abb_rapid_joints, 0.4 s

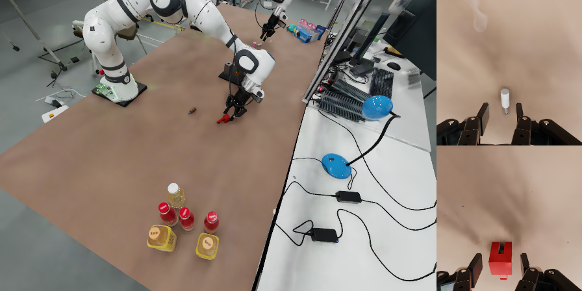R joints 45 61 -39 -74 15 102 -49, 615 -406 37, -29 -43 -86, 85 -53 -2, 55. L joints -11 28 17 -117 -30 122 -24, 509 515 57, -26 -33 -91, 78 -63 0, 39. Camera 834 -1081 767, -20 53 -83, 89 44 6
T_ROB_R: MoveAbsJ [44.8,60.7,-38.9,-74.0,15.4,102.2,-48.5], vmax, fine, tool0;
T_ROB_R: g_MoveTo 54.9;
T_ROB_L: MoveAbsJ [-11.2,28.1,16.9,-116.9,-29.6,122.2,-24.0], vmax, fine, tool0;
T_ROB_L: g_MoveTo 38.7;

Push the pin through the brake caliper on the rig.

T_ROB_R: MoveAbsJ [45.8,59.6,-39.1,-77.1,15.5,105.1,-48.4], vmax, fine, tool0;
T_ROB_R: g_MoveTo 51.5;
T_ROB_L: g_MoveTo 38.3;
